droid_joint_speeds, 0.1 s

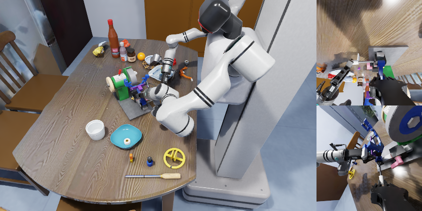R joints 12 96 -115 -69 -76 -60 139, 273 -90 51, 11 80 -59, 44 -57 -69, 16. L joints -39 -98 150 92 169 28 -47, 375 -43 94, 49 -61 -63, 79 62 1, 14. Camera 158 725 807, 11 -70 -71, -99 -15 -1

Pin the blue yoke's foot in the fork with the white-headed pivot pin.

[0.00, 0.00, 0.00, 0.00, 0.00, 0.00, 0.00, 1.00, 0.03, -0.05, 0.00, -0.07, 0.04, -0.04, 0.02, 1.00]
